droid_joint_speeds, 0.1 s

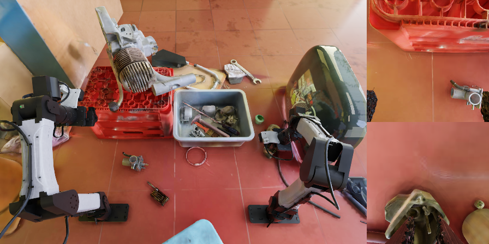R joints -16 95 61 -53 -14 -108, 292 -391 62, 11 21 -97, 99 2 11, 21. L joints 12 77 99 -84 7 10, 274 390 316, 48 -3 -88, 0 -100 3, 94. Camera -142 7 937, 54 2 -84, 1 -100 -1

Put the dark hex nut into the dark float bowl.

[0.01, -0.01, 0.00, 0.00, 0.00, 0.01, 0.78, 0.00, 0.00, 0.00, 0.00, 0.00, 0.00, 0.00]
